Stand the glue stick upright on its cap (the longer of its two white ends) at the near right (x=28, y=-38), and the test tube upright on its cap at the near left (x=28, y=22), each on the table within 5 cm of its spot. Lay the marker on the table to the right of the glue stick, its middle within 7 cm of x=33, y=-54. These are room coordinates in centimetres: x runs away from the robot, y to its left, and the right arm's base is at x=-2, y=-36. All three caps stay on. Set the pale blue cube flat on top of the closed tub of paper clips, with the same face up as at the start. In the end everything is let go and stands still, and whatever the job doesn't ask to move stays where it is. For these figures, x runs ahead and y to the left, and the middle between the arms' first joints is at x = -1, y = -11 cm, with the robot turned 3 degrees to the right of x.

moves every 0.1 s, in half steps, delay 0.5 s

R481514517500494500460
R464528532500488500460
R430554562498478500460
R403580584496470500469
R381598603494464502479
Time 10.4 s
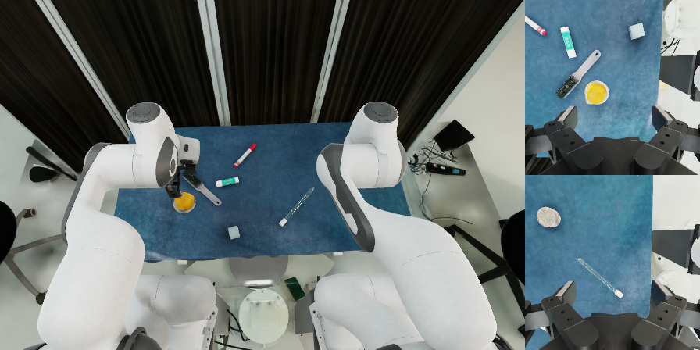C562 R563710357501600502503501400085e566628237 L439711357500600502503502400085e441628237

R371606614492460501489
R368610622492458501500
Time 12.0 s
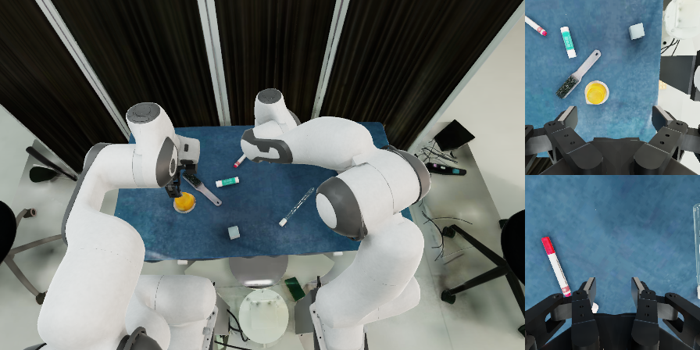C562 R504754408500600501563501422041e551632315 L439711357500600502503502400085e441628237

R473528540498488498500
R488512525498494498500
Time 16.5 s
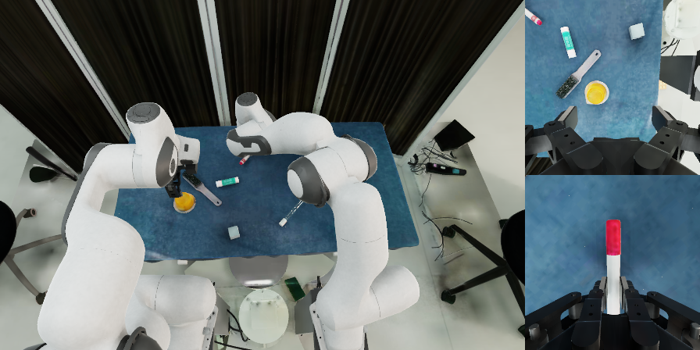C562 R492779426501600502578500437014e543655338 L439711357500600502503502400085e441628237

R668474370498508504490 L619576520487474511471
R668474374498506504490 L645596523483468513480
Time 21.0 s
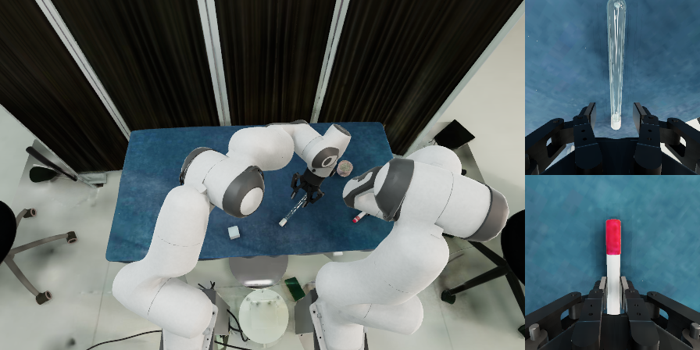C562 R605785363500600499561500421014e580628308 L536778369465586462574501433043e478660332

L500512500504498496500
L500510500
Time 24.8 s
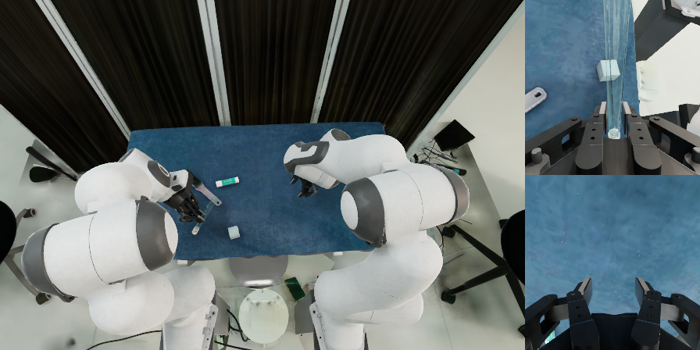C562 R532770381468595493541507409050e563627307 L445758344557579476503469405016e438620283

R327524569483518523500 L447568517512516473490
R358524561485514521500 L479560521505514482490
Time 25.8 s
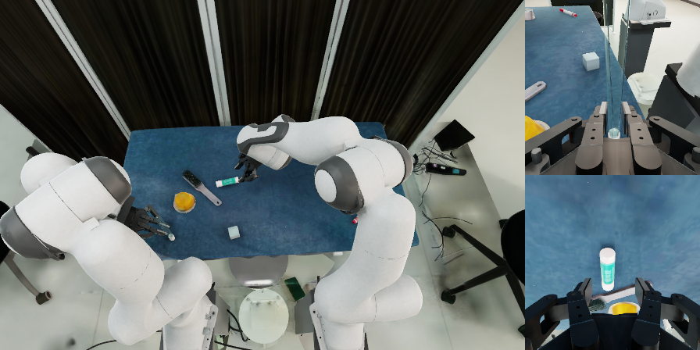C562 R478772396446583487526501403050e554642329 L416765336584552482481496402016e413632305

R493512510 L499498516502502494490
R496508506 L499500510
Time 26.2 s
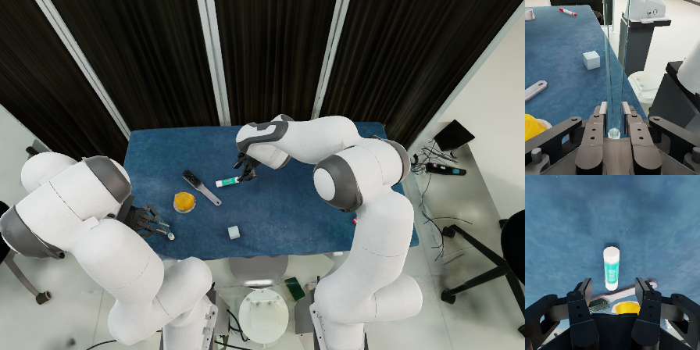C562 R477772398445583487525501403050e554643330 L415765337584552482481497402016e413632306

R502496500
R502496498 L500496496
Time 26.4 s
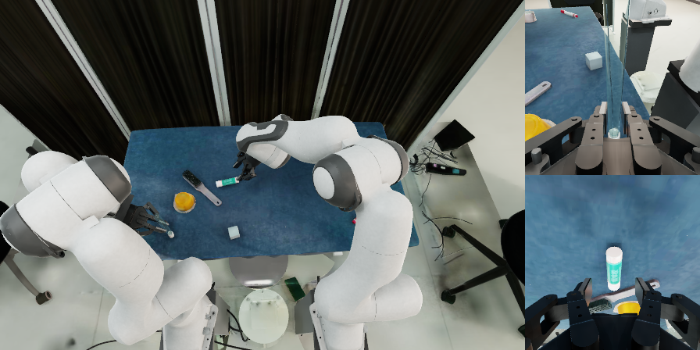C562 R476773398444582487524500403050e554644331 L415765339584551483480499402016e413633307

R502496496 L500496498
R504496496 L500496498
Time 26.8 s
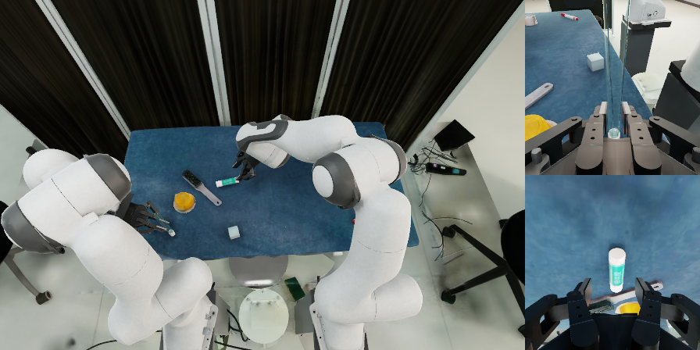C562 R476774399444582486523500403050e554646333 L415765340585550482480499402016e412634308

R504498498 L500496498
R504498496 L500496498
R502498496 L502496498
R502498496 L502496498
R504498496
R504498496
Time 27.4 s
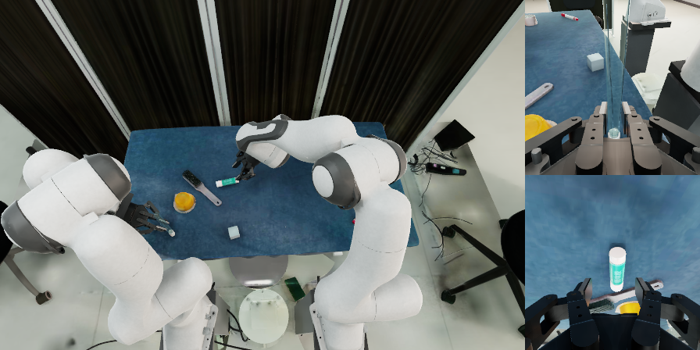C562 R475774399444581486523500403050e554646333 L415765340585550482480499402016e412634308

R504500496 L502500496
hold
hold
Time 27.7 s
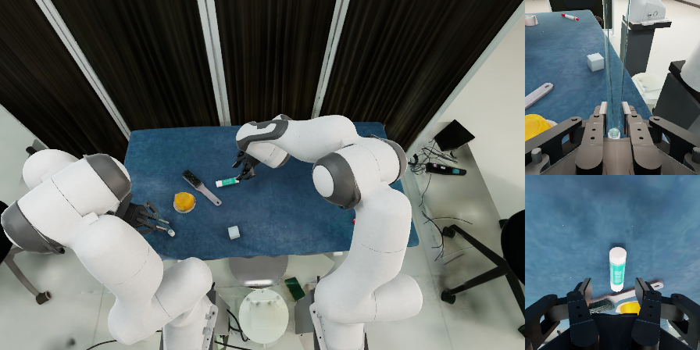C562 R475774399444581486523500403050e554646333 L415765340585550482480499402016e412634308

hold
hold
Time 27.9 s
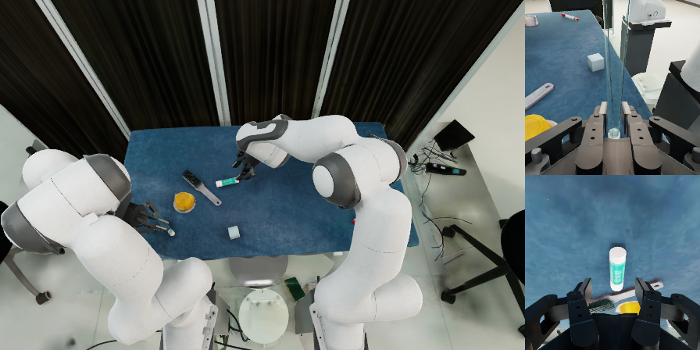C562 R476774399444581486523500403050e554645333 L415765340585550482480500402016e412634308

hold
R492514498 L498506500
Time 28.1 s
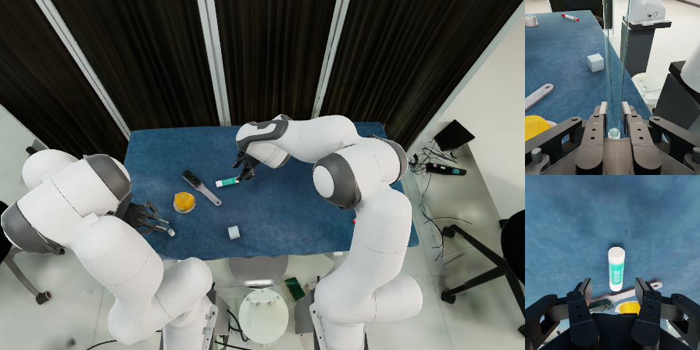C562 R476773399444582486523500403050e554645332 L415765340585550482480500402016e412633308

R484528493 L498512500
R473546490 L498516500
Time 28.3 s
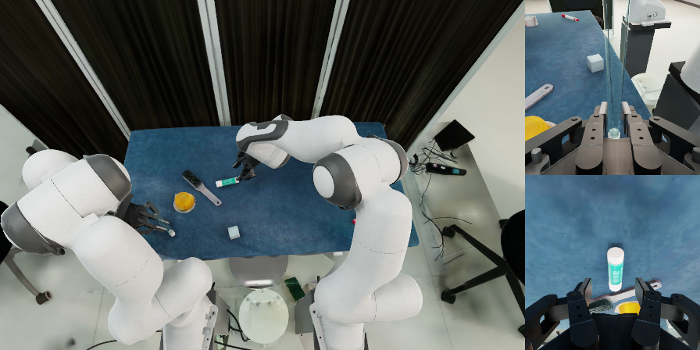C562 R476774399444582487523500403050e554645332 L415765340585550482480499402016e412633308

R461562488 L498520502
R458566491 L498522502500500502540
R458562495 L498524502500500502540
R464550504 L498524502502500502540
R467536510 L498524504502500502535
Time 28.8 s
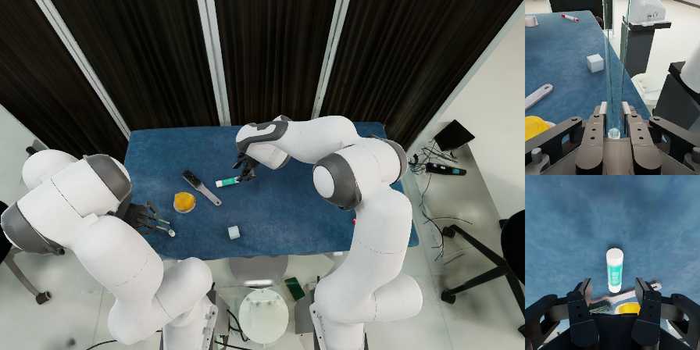C562 R476774398444582487523500403050e554645332 L415765340585549482480499402016e412633308

R473526516 L498522504502500500526
R477520517 L498520504502500500517
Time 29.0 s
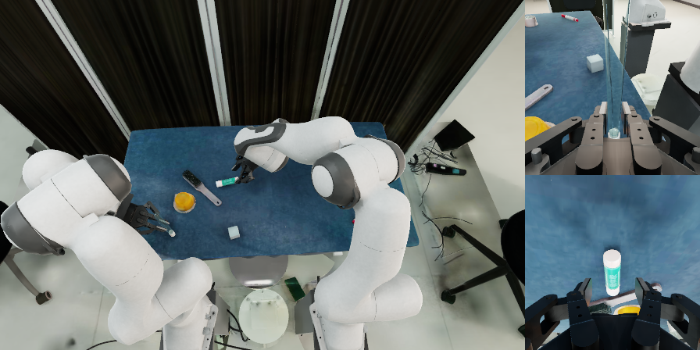C562 R474777397444582487523500403050e553647334 L415765340585549482480499402017e412633308

R481516517 L475508508502500500508
R481514515 L453494513
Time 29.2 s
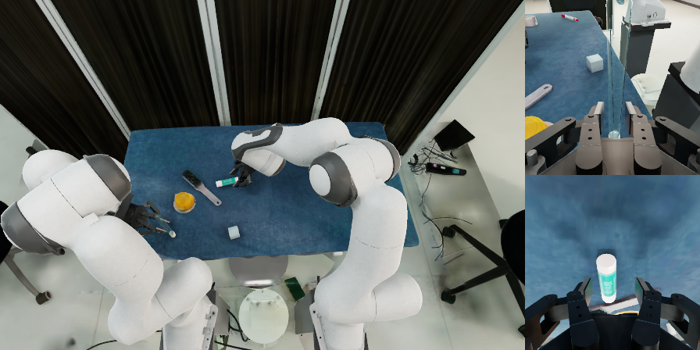C562 R472781395445582486523499403050e552649335 L415765339585549482480499402030e412633308

R481514513500500502460 L425466519
R481516513500500502460 L407438520
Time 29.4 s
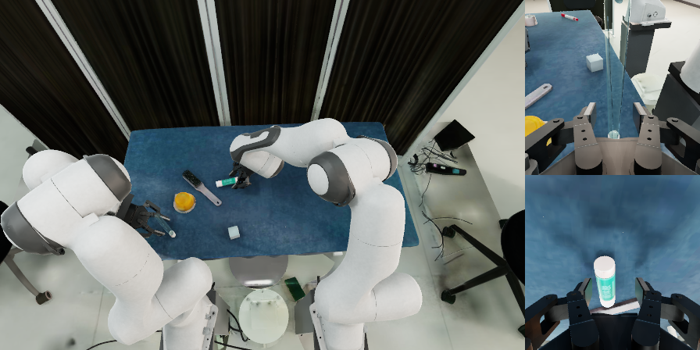C562 R471783394445582486523499403050e551650336 L415765339585550482480499402052e412633308

R483516511500500502460 L415398515498504500505
R490514507500500500463 L431368508496504500505
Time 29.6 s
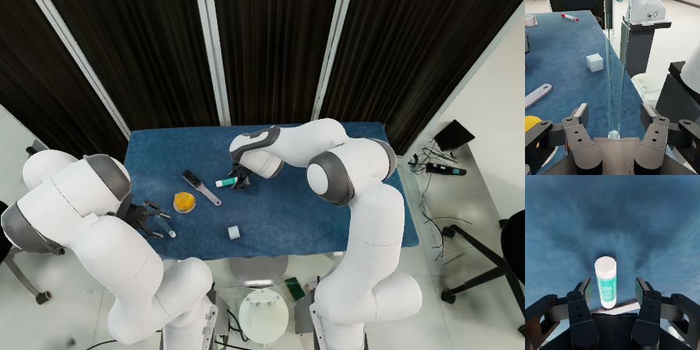C562 R471784395445582486523499403050e551651337 L415765339585550482480500402060e412633308

R498510506500500500472 L458338501494504502500
R502506502500500498478 L478320497494504502500
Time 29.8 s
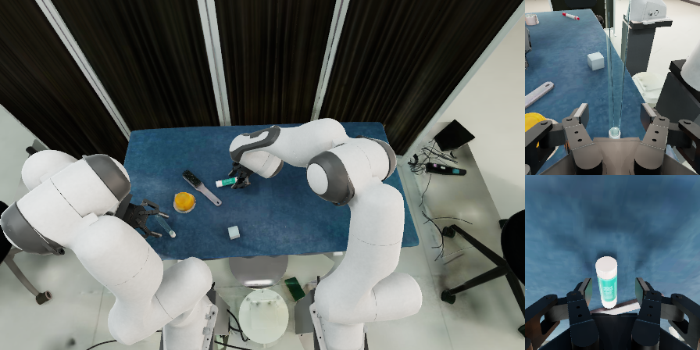C562 R471784395445582487523499403048e551651337 L413765340585550484481500402060e411634308

R508480499498500498478 L490312493494504504500
R510456497498500496478 L495312490492504503500
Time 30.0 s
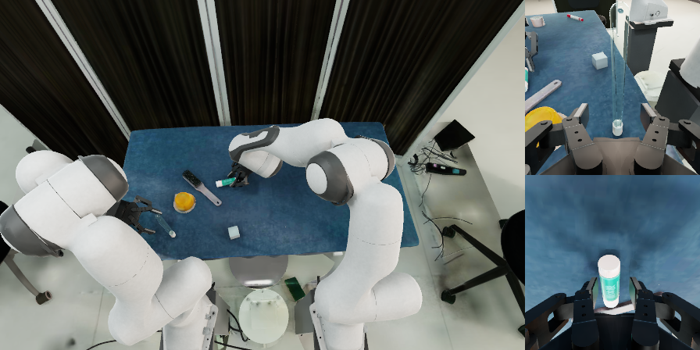C562 R469784395444582487523500403032e551652337 L407760342585550485482502402060e411633307

R547430479481510485490 L523338489501510512500
R581404459466520474490 L549366489511518521500
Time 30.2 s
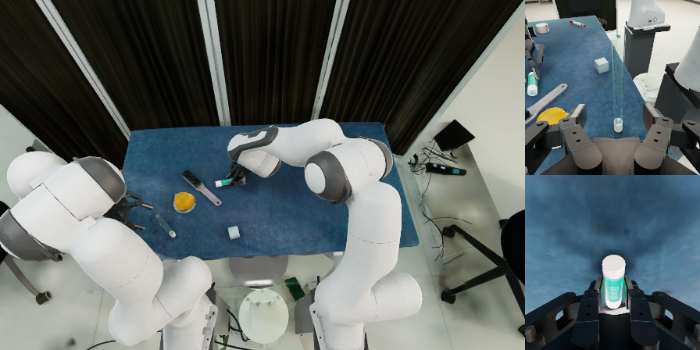C562 R468785396444581487523500403023e550653338 L402752344586549486482503402065e411632304

R620406437450532459490 L595442490522532533500
R649420419445538446490 L633506490529544542500
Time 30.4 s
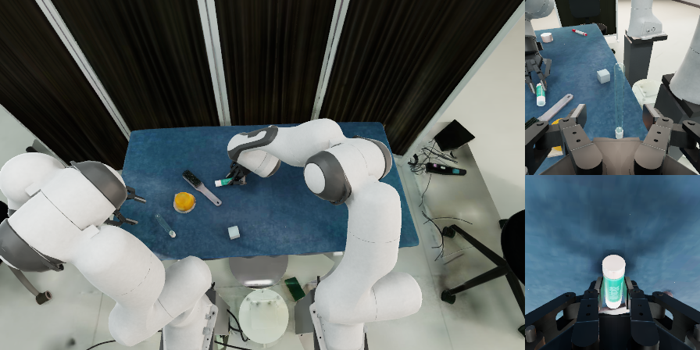C562 R468785396444581487523500403023e550653338 L401738344586549485481503402065e415628299

R666440404442542438490 L659560490533552546500
R671456397442546434490 L665590486537558548500
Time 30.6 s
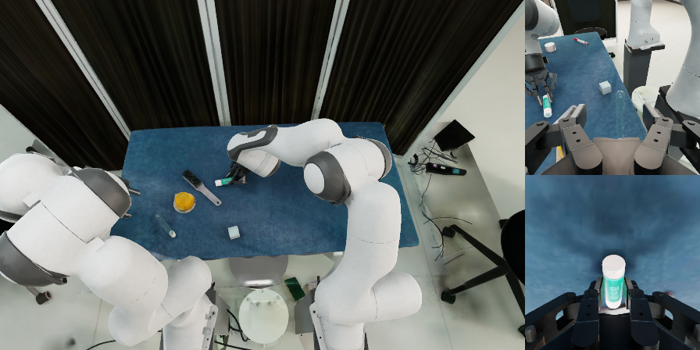C562 R468784397444582487522499402023e550652337 L401724345586549485481504402065e420625292

R669464394444548432490 L661598482535562548500
R667466396446548428490 L651596481535564548500
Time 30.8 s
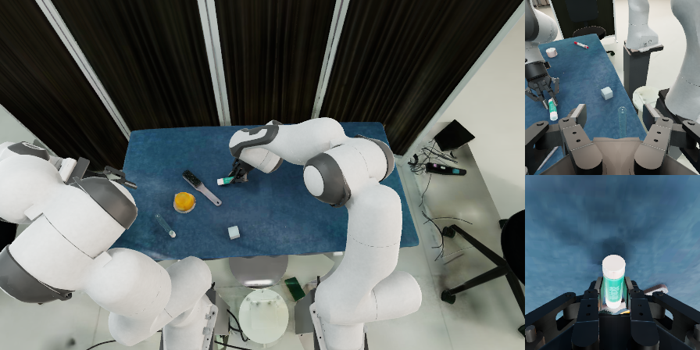C562 R472780396447583482517490402023e550649335 L403714345583553485477508403065e425622286

R665464398451548427490 L643592485531568546500
R662464402453546423490 L639588489529570546500
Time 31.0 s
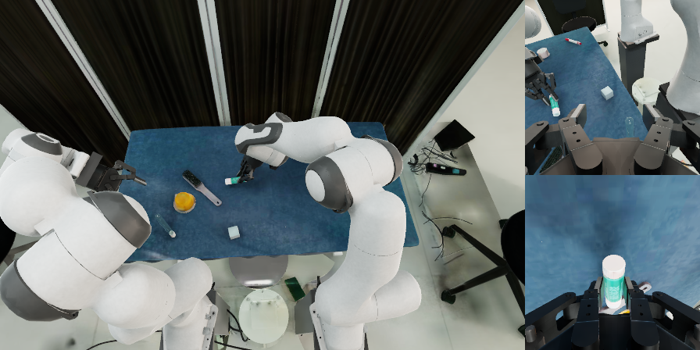C562 R482775393455585475507475403023e550643330 L413713347576562481466513407065e433620279

R662462402457546421490 L635586494523572544500
R662462404461546417490 L634586498519574543500
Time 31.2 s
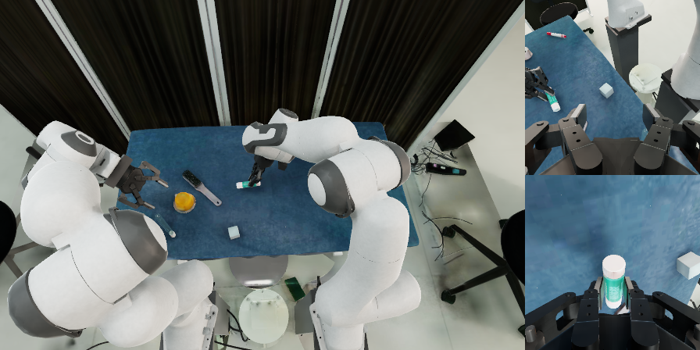C562 R494773387464587466492461408023e551640326 L427720347566571477452517414065e439620272

R662462404465544416490 L614606503514566537500
R662460404467542414490 L596626508508554531500
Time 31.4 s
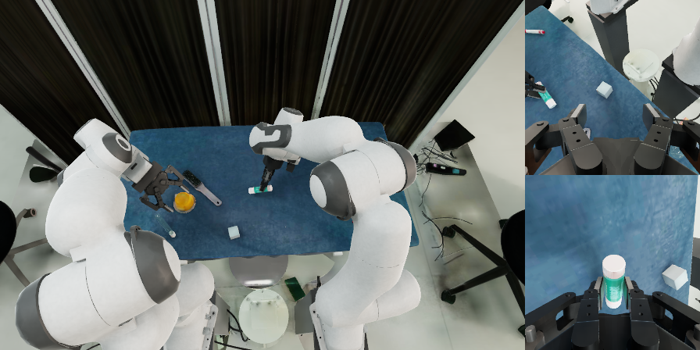C562 R505772381474587458475452416023e552638324 L439727347555579473437518425065e444620266

R660460404469540412490 L558650510503534520500
R660458404472538410490 L527664510497520512500
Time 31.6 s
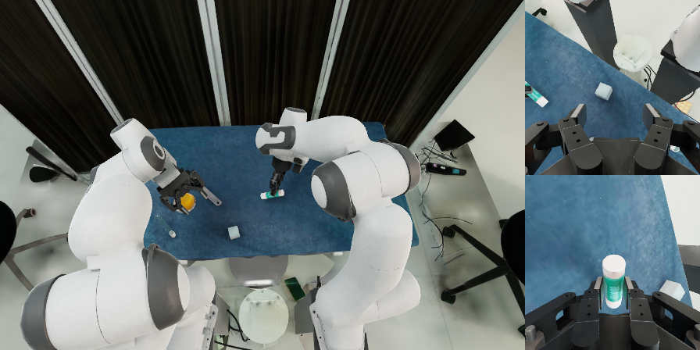C562 R516771376484585450457448426023e553637323 L451733347541586470423515438065e447621262

R652470407476534410490 L507646510496508506500
R646482413479530413490 L501622510496504504500
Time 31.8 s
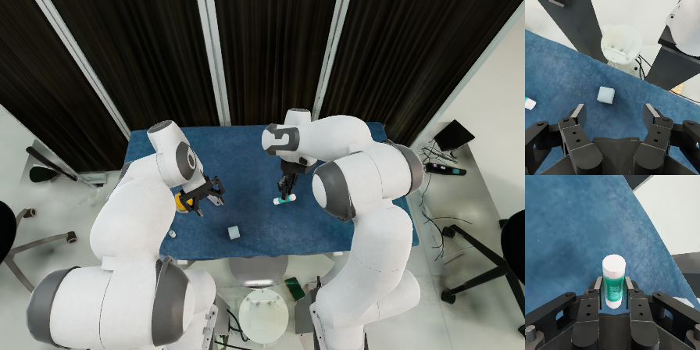C562 R528770370494581442440451437023e553636322 L462740346526591468411510455065e449621262

R604512434484520435490 L503578512
R565536454491512457490 L503540514
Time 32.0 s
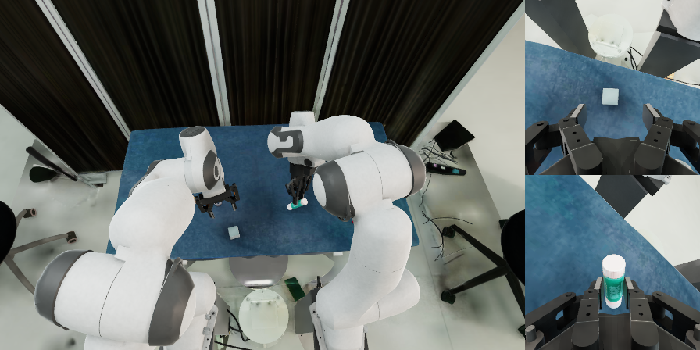C562 R539769365504576435425459447023e554636322 L470748346515594469405504468065e449620267

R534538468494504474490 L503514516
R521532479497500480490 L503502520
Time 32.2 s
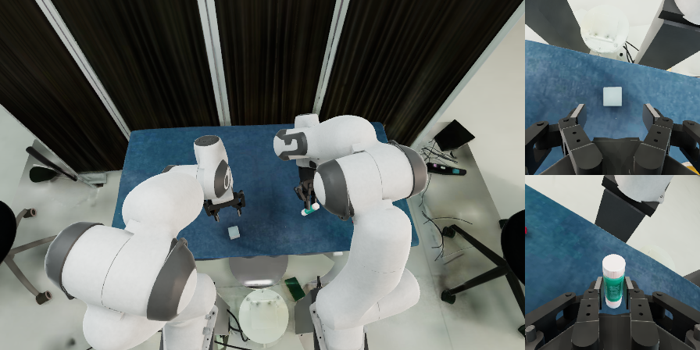C562 R553767358514568428412476460023e554636322 L472762345510594468404501473065e448620280

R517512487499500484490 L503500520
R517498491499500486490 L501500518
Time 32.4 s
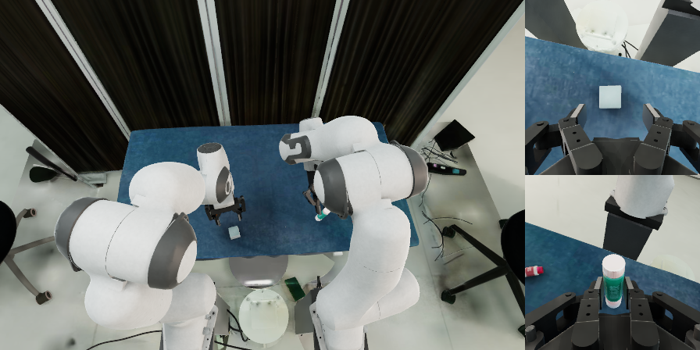C562 R562768354520562424406490466023e554637324 L472769345510594467404501474065e448621288

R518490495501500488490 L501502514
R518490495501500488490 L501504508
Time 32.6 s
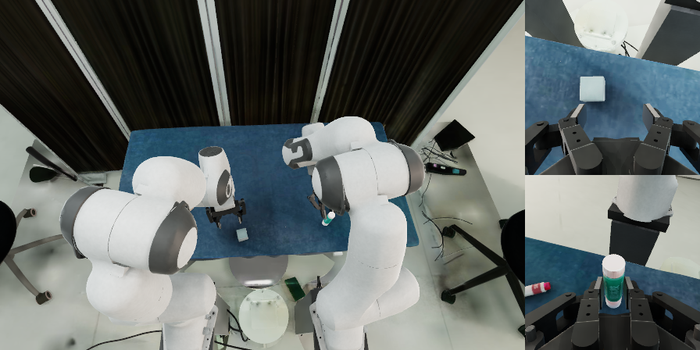C562 R564771352521560423405493468023e554639326 L472771344510594466404501474065e447622291

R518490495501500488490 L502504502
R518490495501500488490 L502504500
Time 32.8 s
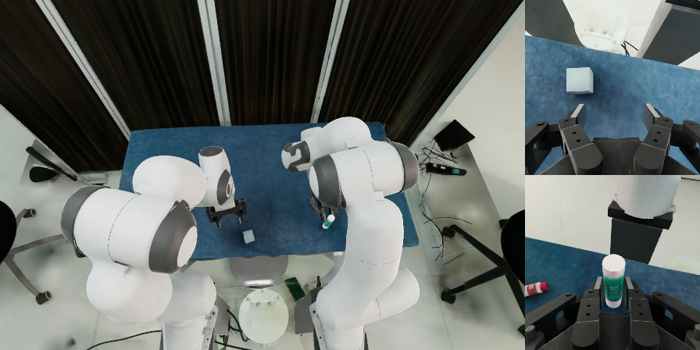C562 R564774351523559422405495469023e553641328 L472771345510594466404501474065e447622291

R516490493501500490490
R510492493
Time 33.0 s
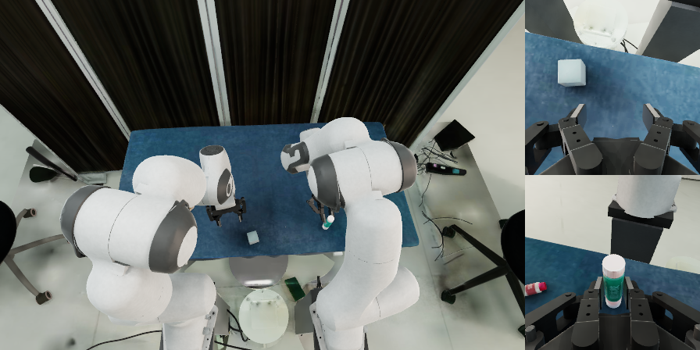C562 R564775350523558422405495468023e553641328 L472771346509594467403500474065e447622291

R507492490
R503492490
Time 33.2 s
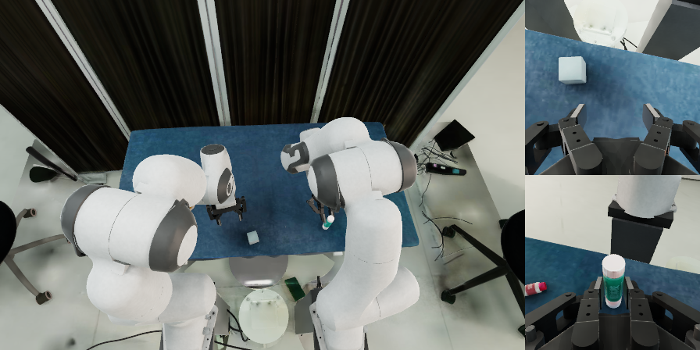C562 R564775350523558422405496468023e553641328 L472771347509594467403500474065e447622292

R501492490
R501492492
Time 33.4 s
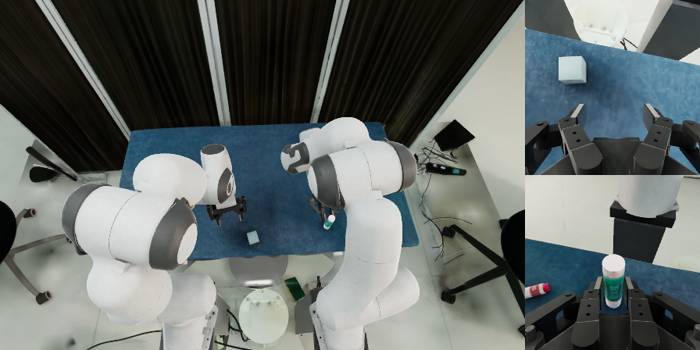C562 R565775351525558423405498468023e553641328 L472771347509594467404500474065e447622292

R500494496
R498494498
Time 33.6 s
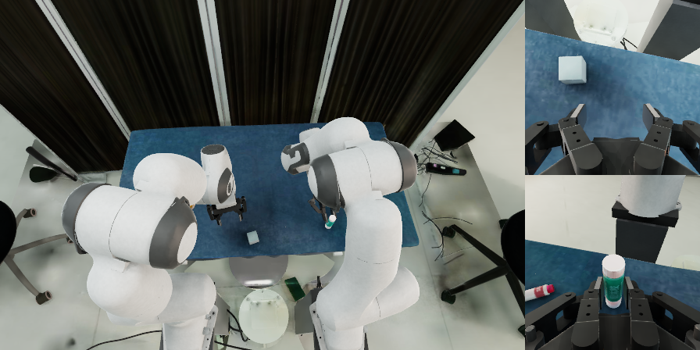C562 R566775351526558423405500468023e553641328 L472771347509594467404500474065e447622293

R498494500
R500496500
